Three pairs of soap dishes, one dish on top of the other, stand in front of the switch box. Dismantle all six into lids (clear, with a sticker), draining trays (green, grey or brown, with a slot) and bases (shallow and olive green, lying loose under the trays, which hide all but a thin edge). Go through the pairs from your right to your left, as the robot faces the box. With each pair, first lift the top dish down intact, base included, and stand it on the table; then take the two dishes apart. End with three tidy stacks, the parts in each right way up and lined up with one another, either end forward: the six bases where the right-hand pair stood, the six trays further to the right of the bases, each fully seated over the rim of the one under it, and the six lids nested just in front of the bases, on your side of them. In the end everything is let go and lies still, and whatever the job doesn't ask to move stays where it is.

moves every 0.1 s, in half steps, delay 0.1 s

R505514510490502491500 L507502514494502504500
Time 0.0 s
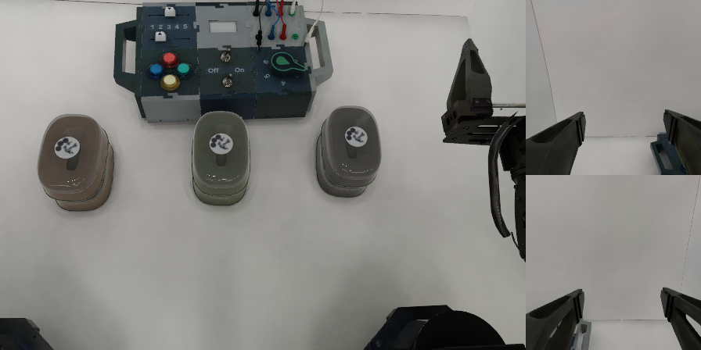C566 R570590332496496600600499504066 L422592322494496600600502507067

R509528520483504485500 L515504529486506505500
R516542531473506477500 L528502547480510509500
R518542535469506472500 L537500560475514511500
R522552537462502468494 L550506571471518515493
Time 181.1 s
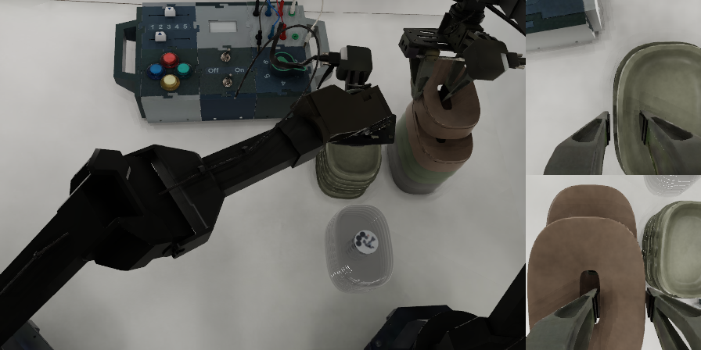C566 R579652356494593463400492496038 L543670346500594533600502495024

R498494508
R500492508
R498494508
R500494506
R500496504
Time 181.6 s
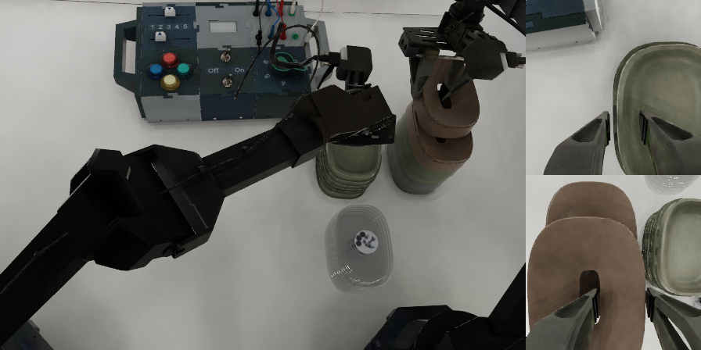C566 R579652356494593464400492496038 L543670346500594533600502495024

hold
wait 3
R499498474
R499496448
R499488436
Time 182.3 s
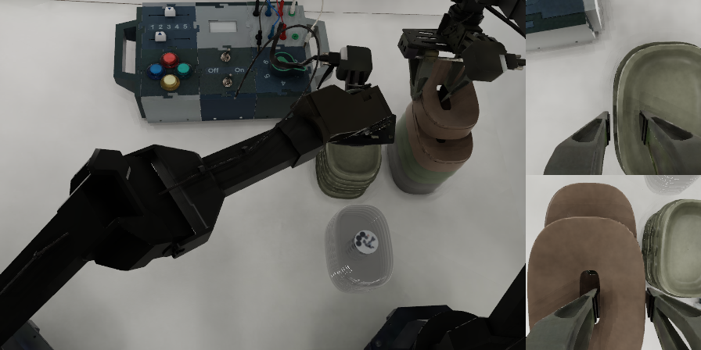C566 R579653353494593464400492496038 L543670346500594533600502495024

R499482438
R502486458
R503492478
R505494488
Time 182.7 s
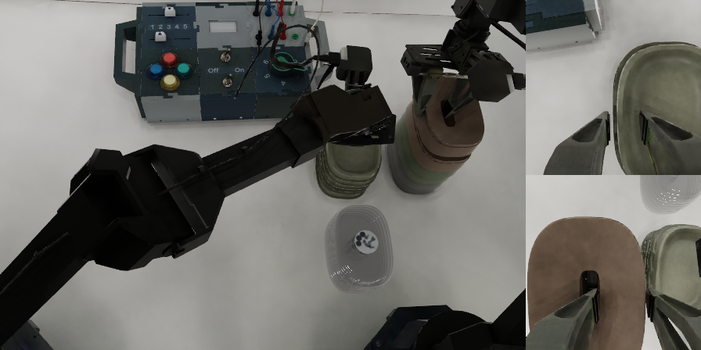C566 R579651346494593465400492496038 L543670346500594533600502495024

R504496492
R504496492
R504498492
R502498494
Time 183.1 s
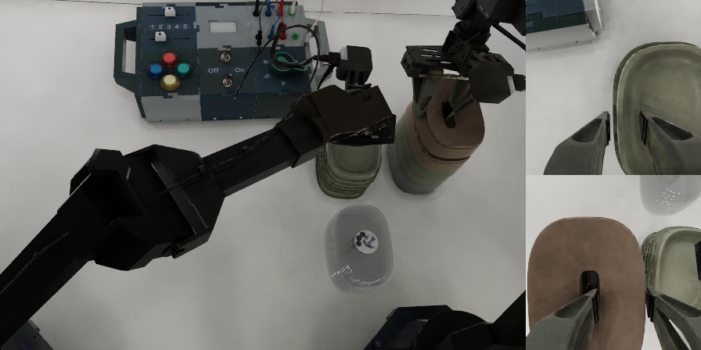C566 R579650346494593464400492496038 L543670346500594533600502495024

R504498498
hold
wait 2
R504510496
R504518496
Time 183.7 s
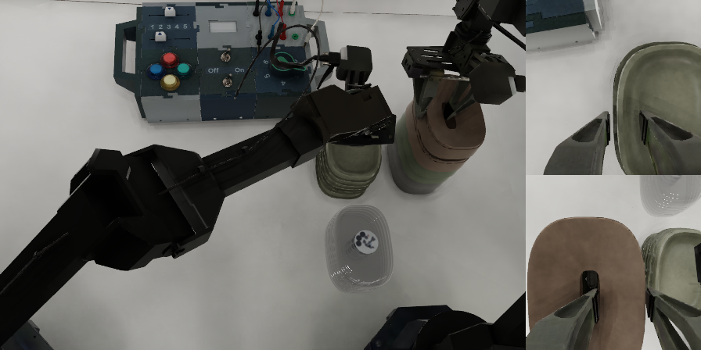C566 R579650345494593464400492496038 L543670346500594533600502495024

R502516498
R502510500
R500506500
R500506500
